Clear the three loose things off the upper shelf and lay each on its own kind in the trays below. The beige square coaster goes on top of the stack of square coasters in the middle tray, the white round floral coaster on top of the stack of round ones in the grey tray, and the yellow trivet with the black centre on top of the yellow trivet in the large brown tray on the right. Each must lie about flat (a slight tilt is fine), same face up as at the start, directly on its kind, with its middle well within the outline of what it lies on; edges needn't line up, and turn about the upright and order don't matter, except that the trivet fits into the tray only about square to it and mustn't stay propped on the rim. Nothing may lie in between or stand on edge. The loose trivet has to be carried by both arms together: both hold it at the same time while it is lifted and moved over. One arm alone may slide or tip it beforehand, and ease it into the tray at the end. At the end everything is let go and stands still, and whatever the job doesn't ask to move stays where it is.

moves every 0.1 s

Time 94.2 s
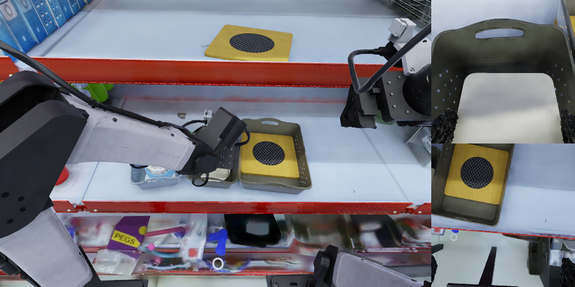C547 R571561322497588548600500505094 L509620357511570571599499486080

L498520496497501502500
L497520495497501503500
L497520495496501503500
L496521494496501503500
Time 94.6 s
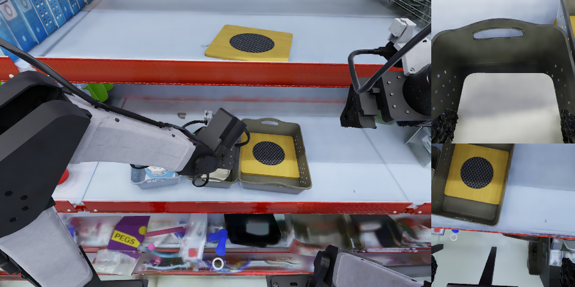C547 R571561322497588548600500505094 L510621357511570570599499486080

L496518495496501503500
L498511496
L501504499
hold
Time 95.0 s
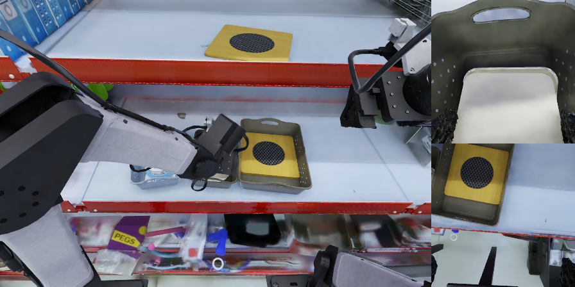C547 R571561322497588548600500505094 L508625356509572569599501485080

L501501499500500499514
L501501499500500499506
hold
hold
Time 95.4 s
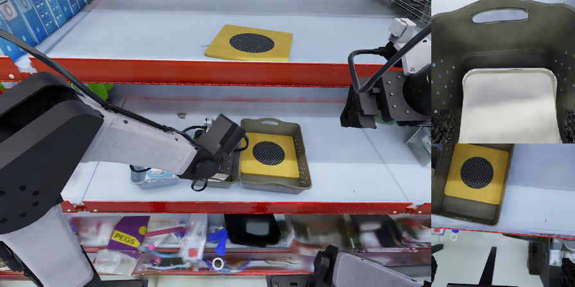C547 R571561322497588548600500505094 L509625356510572569599501485087

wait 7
L500491496
L499483491
L497469486
L496456481
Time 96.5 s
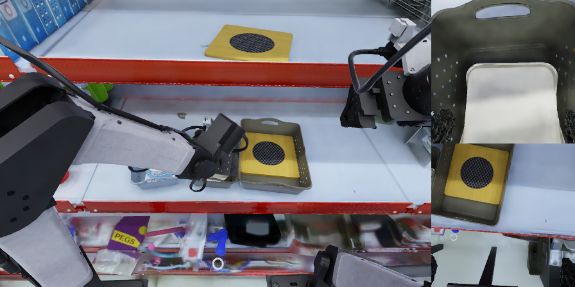C547 R571561322497588548600500505094 L508623353510573568599501485087

L497449476501500498492
L496449473501500498492
L495457476501500499495
L493460473501500499483
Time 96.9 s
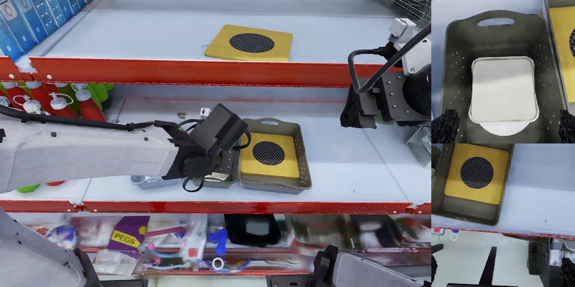C547 R571561322497588548600500505094 L508611345514572568598498482075

L492461471501501498483
L491459468502501497491
R497495502502501501494 L490454471502502496490
R493491503504501503494 L489453474502502497490
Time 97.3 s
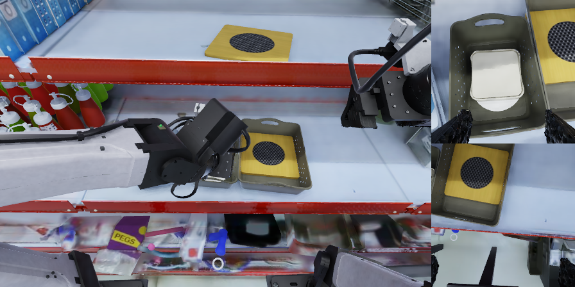C547 R571561322497588548600501505091 L508600336521571568597493477056

R491487504505502504500 L489452478501502497494
R487481506507502505490 L491448483501502496500
R485478507509502507490 L490446486501502496500
R484477508509502508495 L491446487500503496500
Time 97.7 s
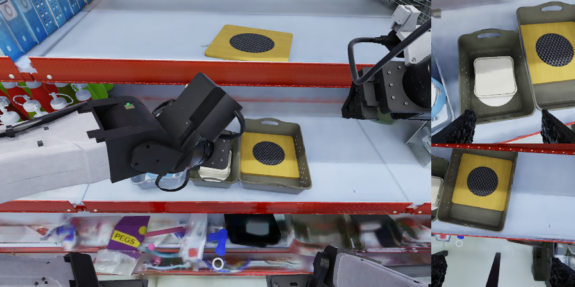C547 R569557323495585552600503503080 L507586333525568569596489475053

R483477509509502509490 L491447488499504496500
R481474511510502510490 L490447489499505497500
R481474512511502511494 L489448490499506497500
R481474513511503511490 L488448491499506497500
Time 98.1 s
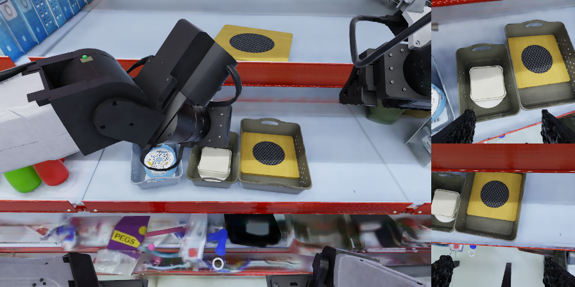C547 R564551325490581558599511502067 L507571331532567567594483472053

R481473515511502512490 L487448493499506497500
R481471516511502512495 L488449493499506498500
R482472520511502512492 L489451495499507498500
R482474524510501512493 L490456496498507499500
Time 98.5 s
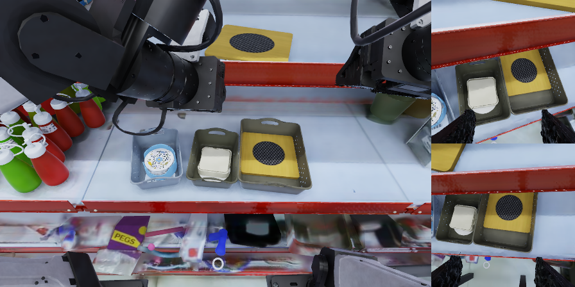C547 R559545327484575564598520501055 L505554332539564567592477468053

R484476527510501512500 L490460497497507500500
R484477531510501511495 L491463504497508499500
R483477533510501510495 L491465511497509498500
R484477531510501509500 L491472513497509498500
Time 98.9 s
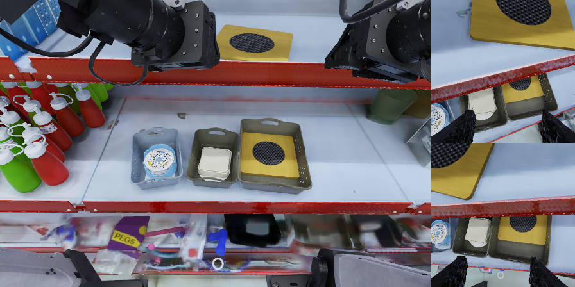C547 R554542334478571567596528502049 L502541338542563565591473467053

R487480534508501508500 L496483518498510499500
R490485536507502506500 L500493522498510499500
R491486534506501505500 L502497524498510499500
R489489533504501503500 L506499527499509499500
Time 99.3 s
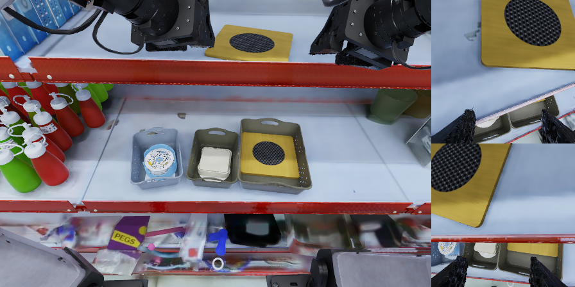C547 R551542343474570567594533501049 L501541349545566560589471465053

R488491533502501501500 L509497529501508498500
R489493530 L508495524502507498500
R491498529500502498500 L510493528503505498500
R492499527499503497500 L510491529505505498500
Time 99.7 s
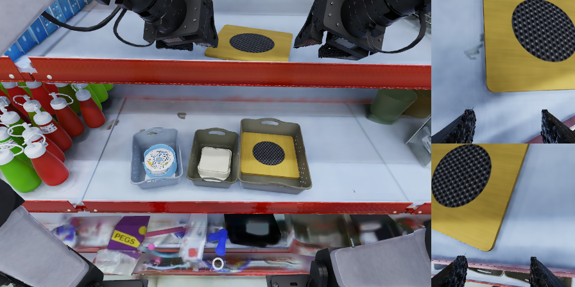C547 R546543351472572563594534502049 L503546358546568556588470463053

R492498526499503497500 L511490528505504498500
R496499518499503498500 L507490519505504498500
R498501513498503498500 L506488516505503498500
R498500510498503498500 L505486514505503498500
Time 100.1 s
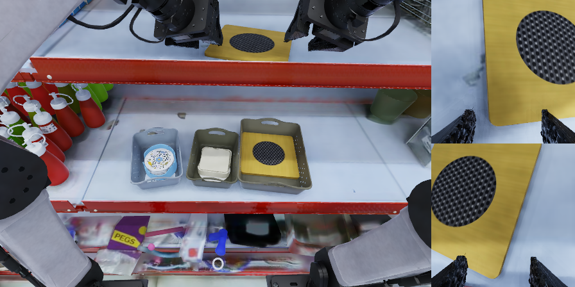C547 R544543357474574562594533501049 L505548365547569555588470463053

R497502509497502497500 L505486515505503498500
R497505507496502497500 L504489513504503498500
R499505506496502497500 L503491510504502498500
R499504504496502498500 L503490509504502498500
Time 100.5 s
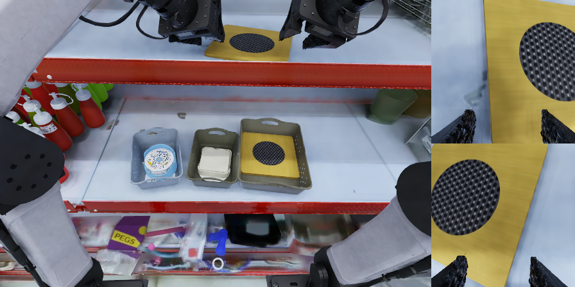C547 R542544360475576560595532500049 L506548369547569555588470462053

R499503504497502498500 L504488509504502498500
R498504504497502498500 L504488511505503498500
R498505504497502498500 L503489510504502499500
R500504503497502498500 L502489506504502499500
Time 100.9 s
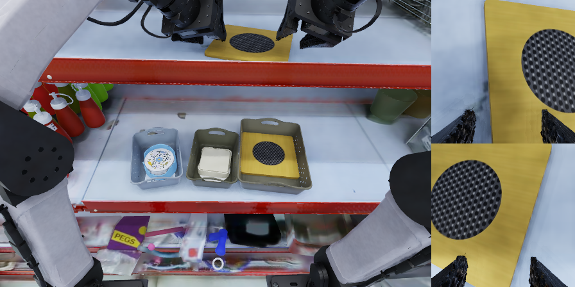C547 R541545361475577559595531499049 L507549372547568556588470462053

R501502502498502498500 L502487503504502498500
R501501500498502498500 L500488500504502499500
R501501500499502498500 L500488500504502499500
R501502500 L500488500504502499500
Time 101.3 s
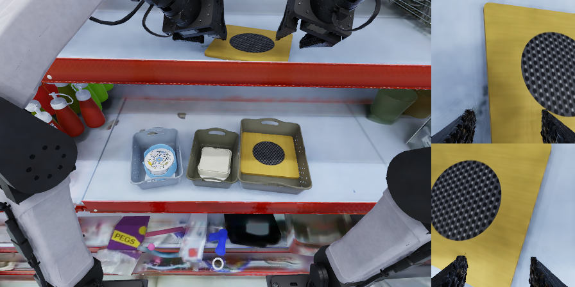C547 R541545361476577559595531499049 L507549373547568556588470462053

R501502500 L500488500504502499500
R501502500 L500489500503502498500
R501502501 L500491500502502499500
L500495500
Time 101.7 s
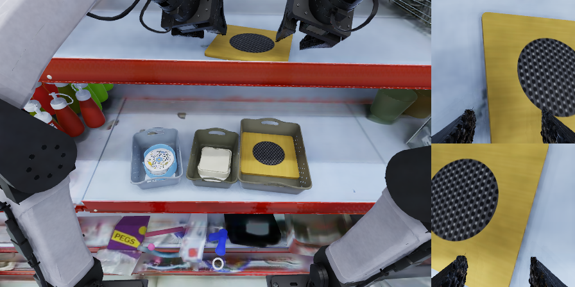C547 R542545361478578558596529497049 L507545373549566557587471460053

hold
L501505499
L501506499
L500506500
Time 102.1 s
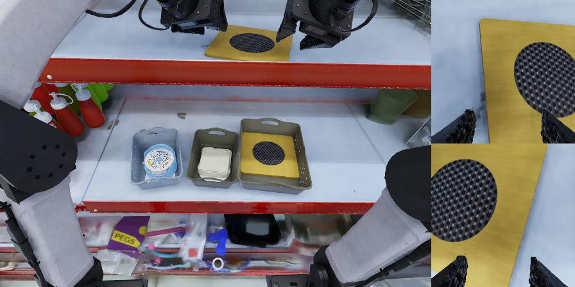C547 R542545361478578558596529497049 L507544373550565558586471459053

L500505499
L500504499
L499502498
hold
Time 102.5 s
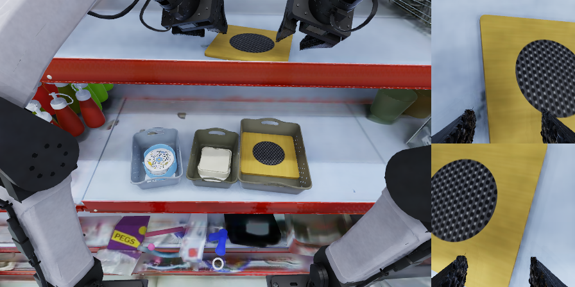C547 R542545361478578558596529497049 L507546373549566557586471459053

hold
hold
hold
R499504500 L500505499
R498509499 L500509499
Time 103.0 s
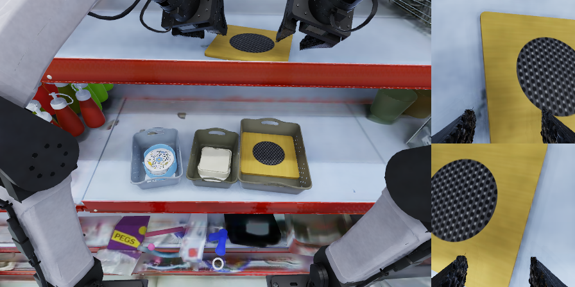C547 R542546361478579557596529497049 L507548373549568555587471460053

R497513499 L501512499
R497511500 L501502499504500498500
R498501501506501501500 L500500498504499498500
R499497501506501501500 L500502498503499498500
